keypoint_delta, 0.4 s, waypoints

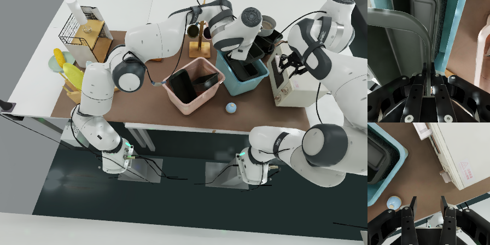R 518 673 575, 0 100 -1, 87 -1 -49, 44. L 291 676 711, 17 88 44, -84 36 -40, 8. Camera 951, 1 91 42, 100 -1 0

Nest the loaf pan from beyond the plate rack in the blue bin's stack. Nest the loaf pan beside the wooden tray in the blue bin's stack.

R497502496495500503503500499 L521506509515495506503500497
